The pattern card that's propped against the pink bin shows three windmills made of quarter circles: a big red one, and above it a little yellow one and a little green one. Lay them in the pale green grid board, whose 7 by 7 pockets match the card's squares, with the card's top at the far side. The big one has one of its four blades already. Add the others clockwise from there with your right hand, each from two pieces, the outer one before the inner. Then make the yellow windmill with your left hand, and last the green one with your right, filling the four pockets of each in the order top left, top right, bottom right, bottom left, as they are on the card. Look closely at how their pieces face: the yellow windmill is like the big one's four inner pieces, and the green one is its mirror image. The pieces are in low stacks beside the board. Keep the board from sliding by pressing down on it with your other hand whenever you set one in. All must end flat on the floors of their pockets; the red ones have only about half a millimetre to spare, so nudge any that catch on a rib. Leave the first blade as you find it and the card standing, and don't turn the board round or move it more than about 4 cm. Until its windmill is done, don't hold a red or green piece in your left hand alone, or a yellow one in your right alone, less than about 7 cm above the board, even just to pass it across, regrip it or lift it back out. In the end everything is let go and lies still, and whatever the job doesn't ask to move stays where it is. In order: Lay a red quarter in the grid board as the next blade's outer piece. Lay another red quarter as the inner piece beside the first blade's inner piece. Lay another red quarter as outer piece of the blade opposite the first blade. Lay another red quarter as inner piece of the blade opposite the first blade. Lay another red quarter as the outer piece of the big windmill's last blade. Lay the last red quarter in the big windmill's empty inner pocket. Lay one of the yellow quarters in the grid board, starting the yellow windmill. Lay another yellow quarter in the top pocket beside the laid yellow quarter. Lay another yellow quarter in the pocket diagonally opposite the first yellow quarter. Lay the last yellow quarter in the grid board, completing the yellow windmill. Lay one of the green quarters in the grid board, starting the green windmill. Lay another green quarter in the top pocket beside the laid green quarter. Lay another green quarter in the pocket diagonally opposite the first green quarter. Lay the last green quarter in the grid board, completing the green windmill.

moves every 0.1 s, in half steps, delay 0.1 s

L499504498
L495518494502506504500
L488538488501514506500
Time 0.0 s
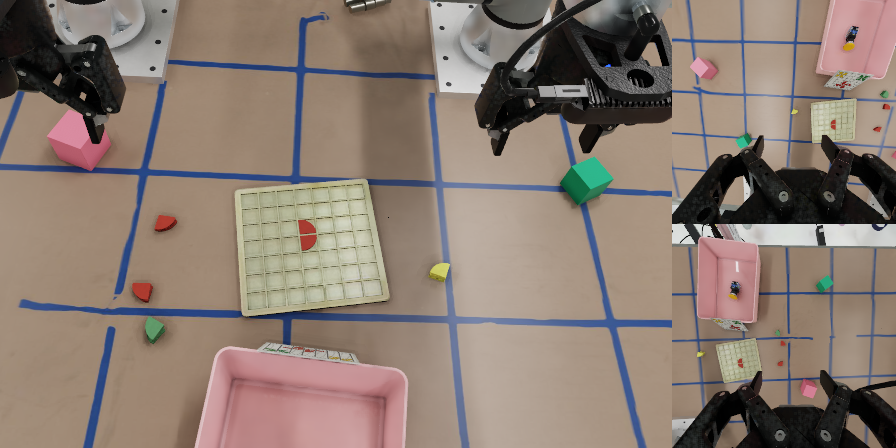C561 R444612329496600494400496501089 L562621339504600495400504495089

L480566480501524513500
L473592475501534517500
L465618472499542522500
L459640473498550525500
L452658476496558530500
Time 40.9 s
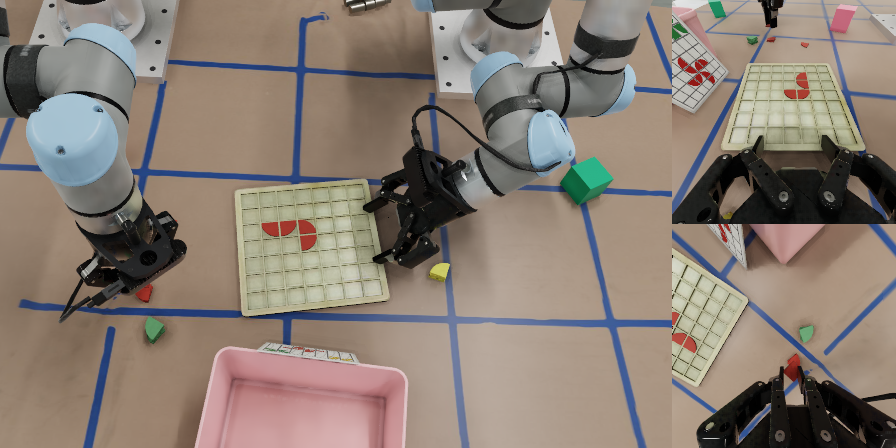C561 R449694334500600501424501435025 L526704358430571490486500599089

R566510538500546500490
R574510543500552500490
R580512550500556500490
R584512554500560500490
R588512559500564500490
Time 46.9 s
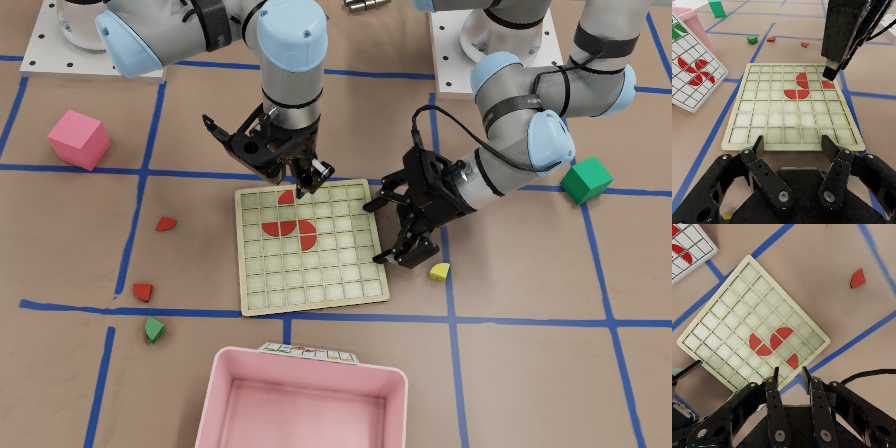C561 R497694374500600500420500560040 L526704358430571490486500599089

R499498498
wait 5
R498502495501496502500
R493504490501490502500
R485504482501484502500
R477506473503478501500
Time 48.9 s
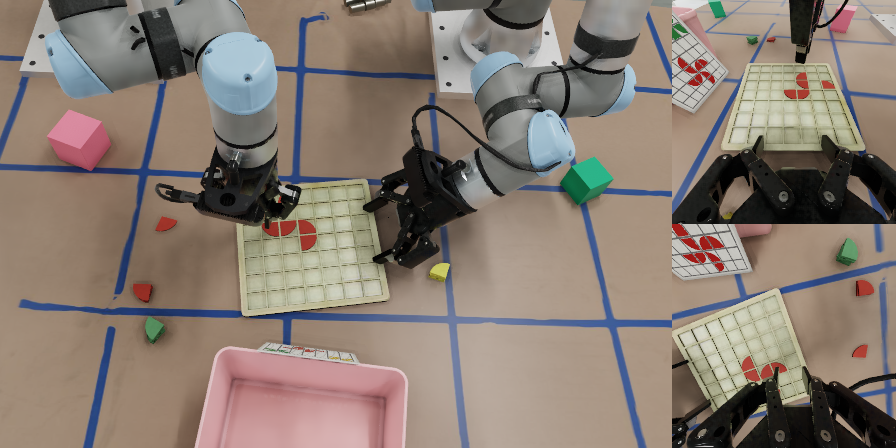C561 R482696357501600500401500514040 L526704358430571490486500599089

R418512430500434500500
R414514431500434500500
R413514434500434500500
R412514437500434500500
R414512440500436500500
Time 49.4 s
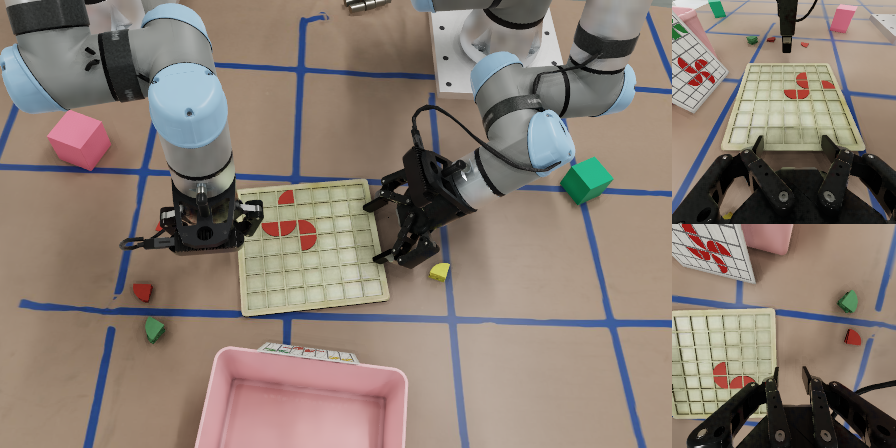C561 R469698347501600500402501480040 L526704358430571490486500599089

R414512442500438500500
R417512448500440500500
R419512451500442500500
R423512456500446500500
R429510460500450500500
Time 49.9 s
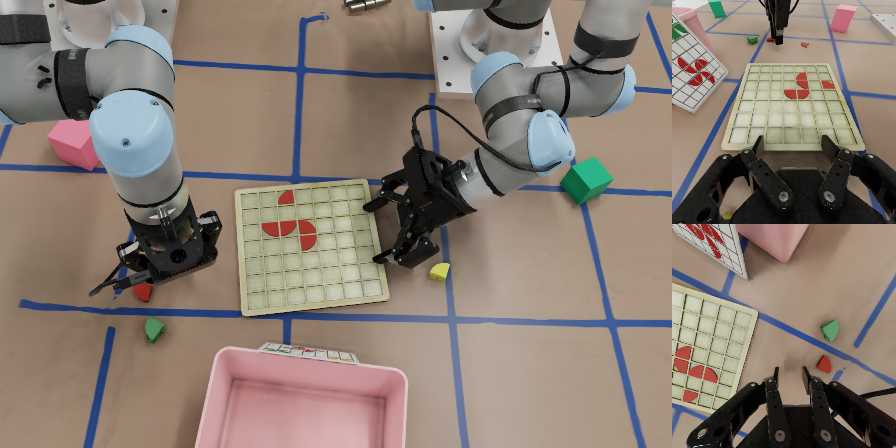C561 R457699338501600500414501450040 L526704358430571490486500599089

R436510465501456502500
R443508471501462502500
R452508476500468500500
R461506482500474500500
R472506486500482500500
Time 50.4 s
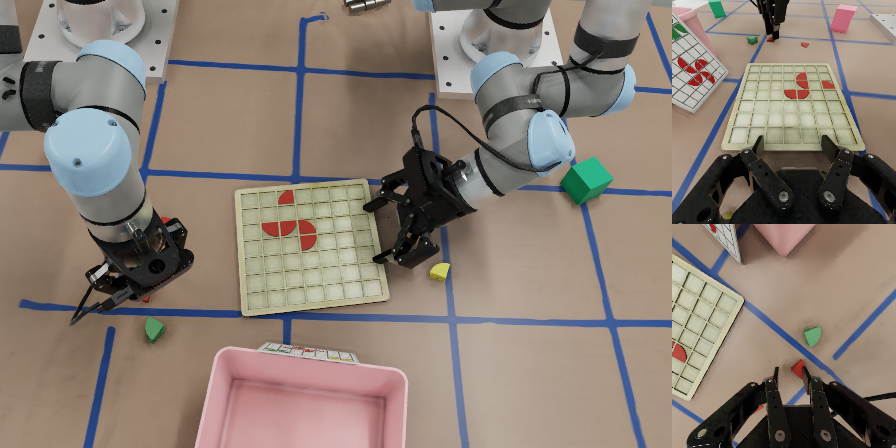C561 R448700334500600500426500433040 L526704358430571490486500599089

R483504492500488500500
R489502496500494500500
R495502498
hold
hold
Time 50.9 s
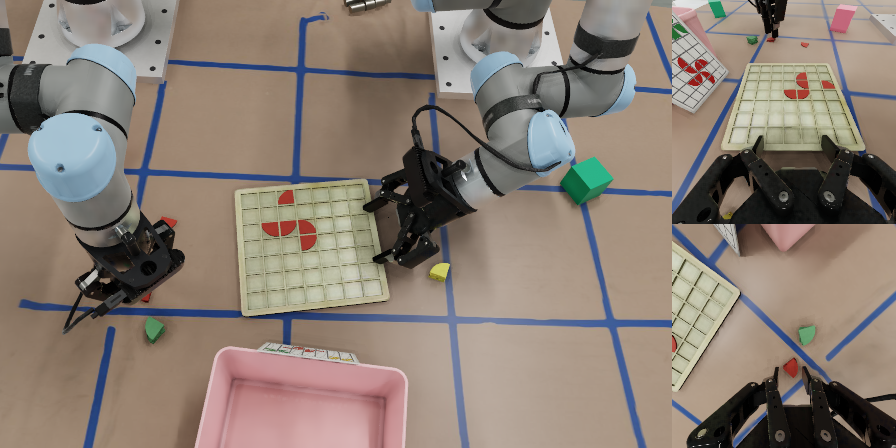C561 R445701333500600500429500429040 L526704358430571490486500599089

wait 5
R500504500
R500514500500502500500
R500518500
R500518500
R501514502
R501508502
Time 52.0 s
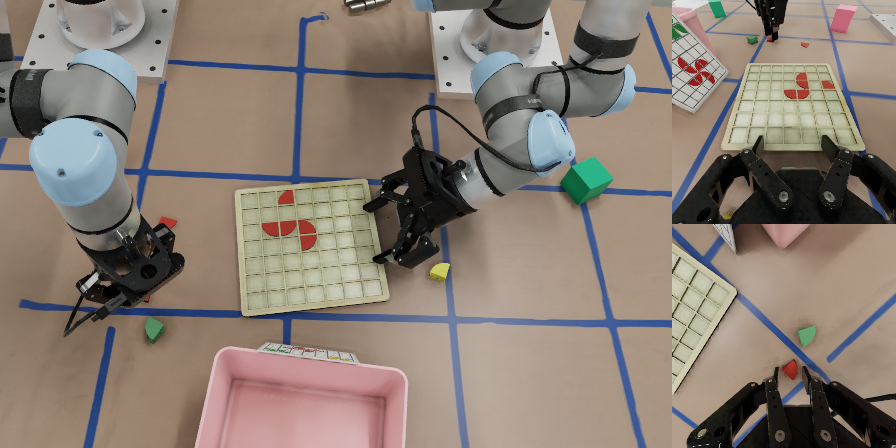C561 R445703332500600500429500430040 L526704358430571490486500599089

R501504502
hold
hold
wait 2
R501500502500502500461
R500500500500502500461
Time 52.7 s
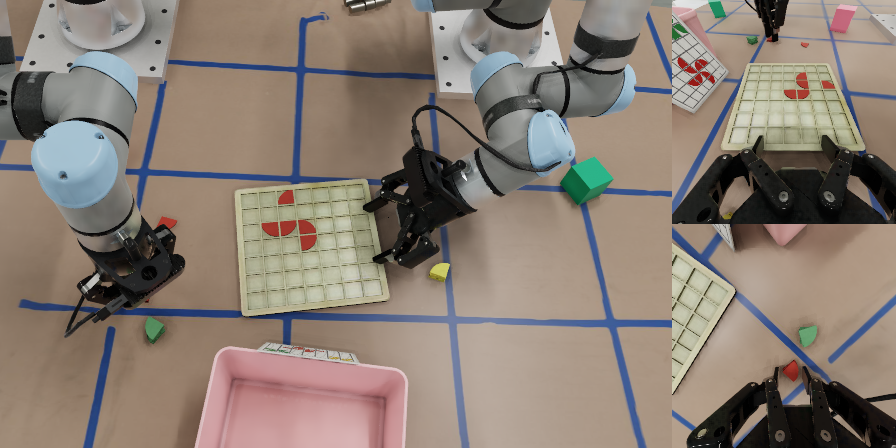C561 R445703333500600500429500430040 L526704358430571490486500599089

R500500500500500500461
hold
R500500500500500500469
R500500500500500500476
R500494500500500500476
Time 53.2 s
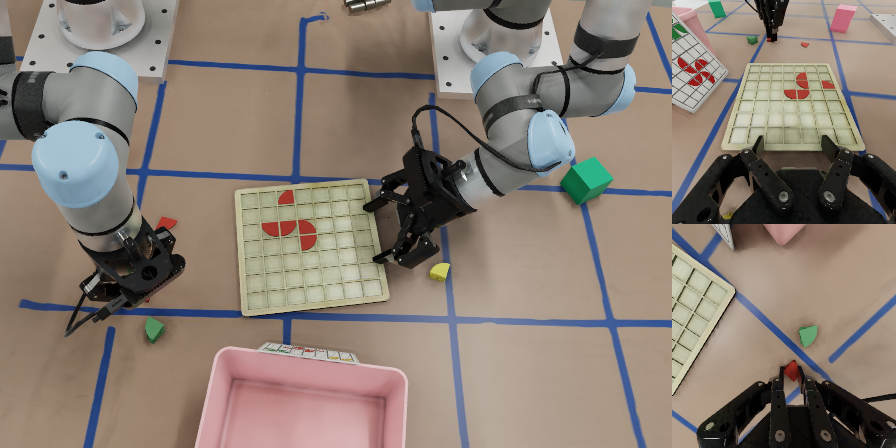C561 R446703333500600500428500430025 L526704358430571490486500599089

R500490500500500500476
R500476500
R499464498
R499448498
R499436498
R499448498
R499460498
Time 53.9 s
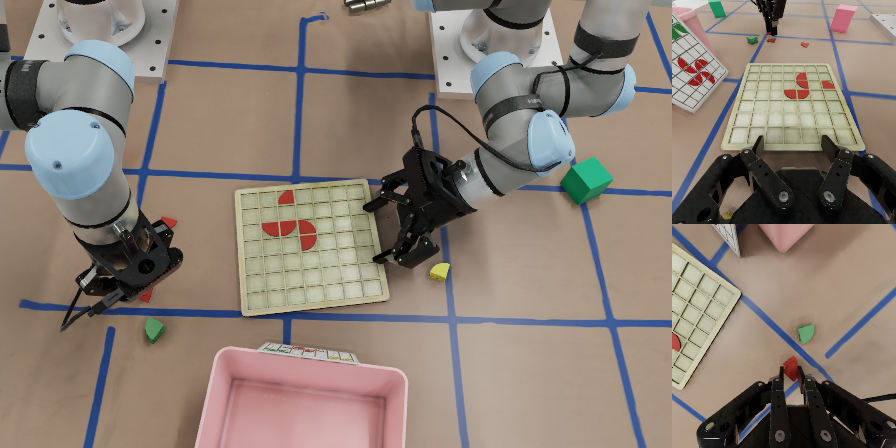C561 R445697333500600501428501430025 L526704358430571490486500599089

R499476498
R501486497
R501490497
R501494497
R501494497
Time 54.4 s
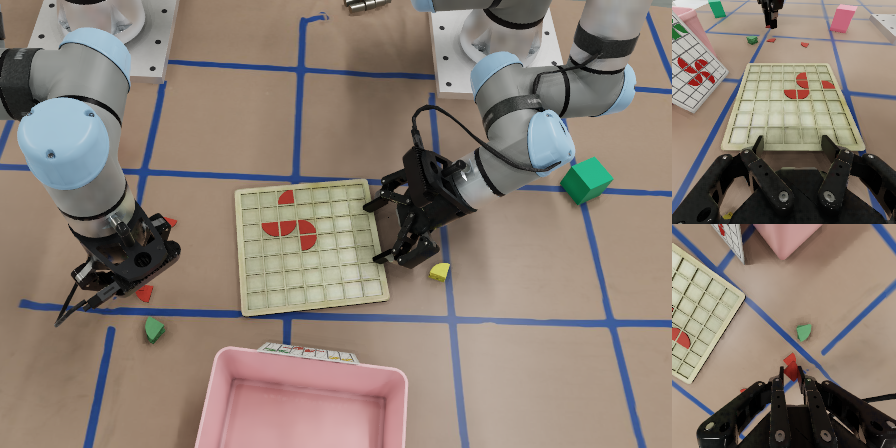C561 R445695333500600501428501430025 L526704358430571490486500599089

hold
hold
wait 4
R525506511500498500490
R592514542500492500490
R676526592500486500490
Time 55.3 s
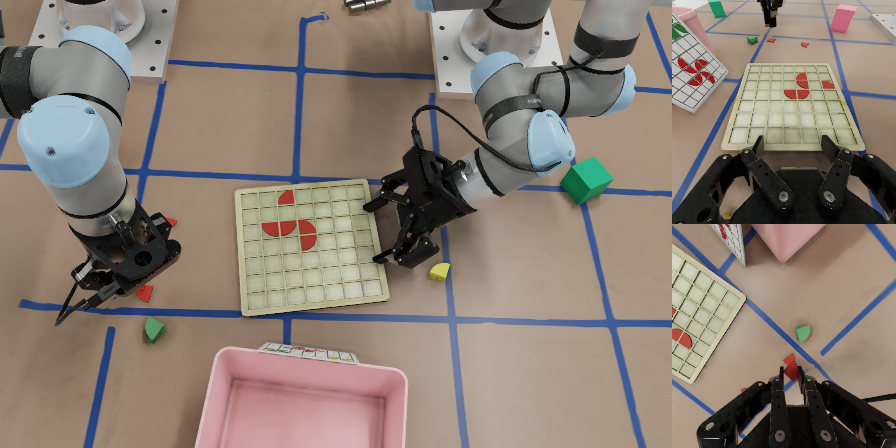C561 R447694333500600500429500430025 L526704358430571490486500599089

R750538650502478499490
R715536635503482501490
R731538670503480501490
R663530630501484502490
R661530647500484500490
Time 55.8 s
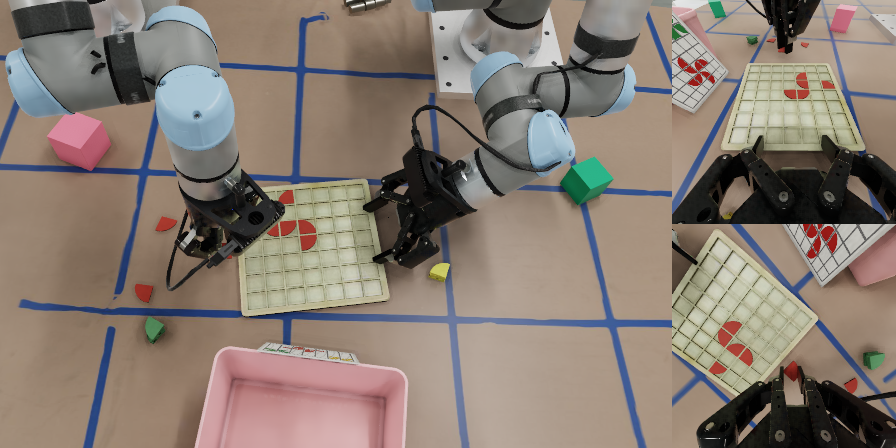C561 R480698353500600500436501423025 L526704358430571490486500599089

R629526630500486500490
R594520600500490500490
R559514568500494500490
R531510539
R514508520
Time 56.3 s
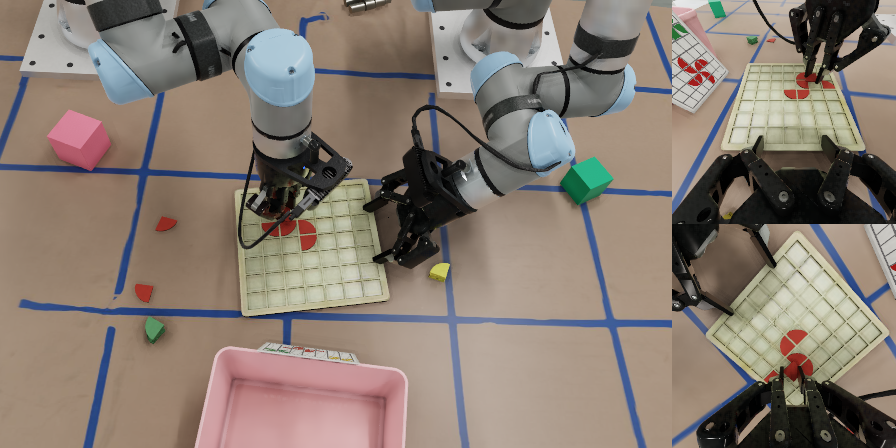C561 R496701368501600500440500420025 L526704358430571490486500599089

R505506511
R501506506
R500504504
hold
hold
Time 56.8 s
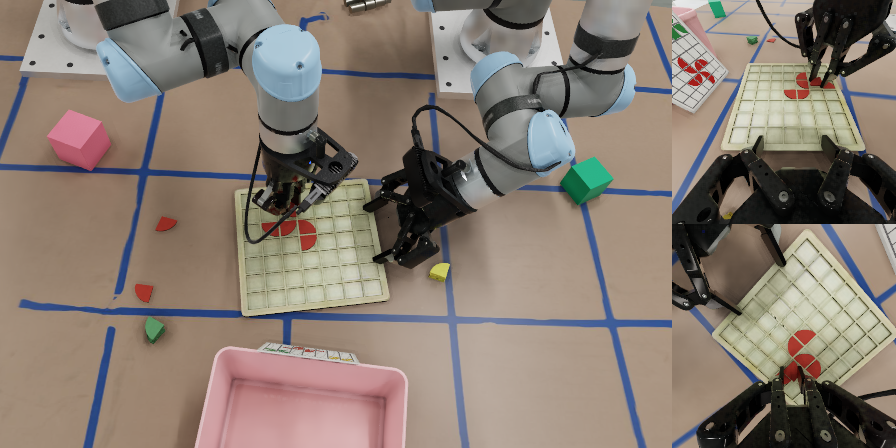C561 R497702369500600500440500420025 L526704358430571490486500599089

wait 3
R499504498
R497508499
R497508499
R497508499
R499504498
hold
R500500500500498500514
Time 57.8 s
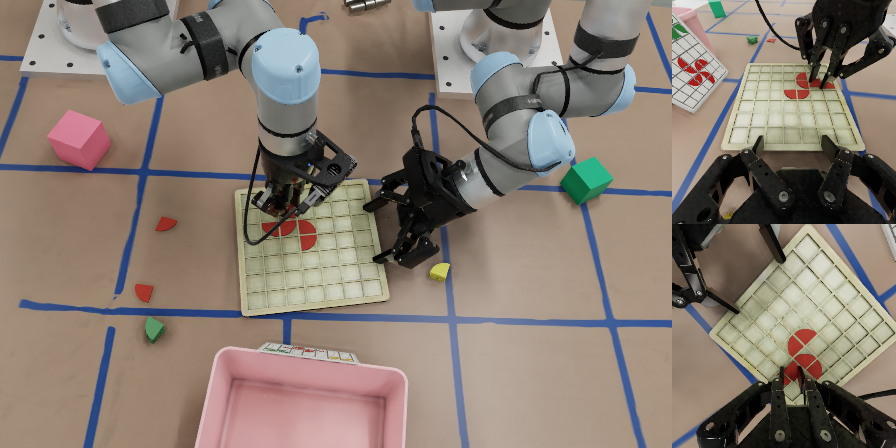C561 R496703369500600500440500420025 L526704358430571490486500599089

R500500500500498500507
R500500500500498500507
R500500500500500500507
R505500506500500500507
R510500513
